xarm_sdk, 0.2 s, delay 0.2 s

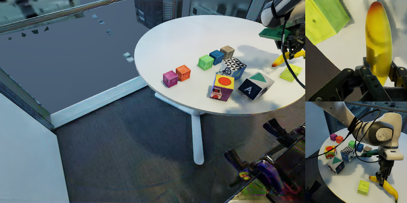R 478 -484 48, -38 -24 -89, 90 -31 -30, 32. Camera 250 416 526, 57 -28 -78, -50 -86 -6
arm.set_servo_cartesian([477.6, -484.4, 48.2, -161.5, 19.3, 77.6])
arm.set_gripper_position(311)

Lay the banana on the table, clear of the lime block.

arm.set_servo_cartesian([475.8, -479.8, 41.0, -161.8, 17.3, 75.5])
arm.set_gripper_position(0)
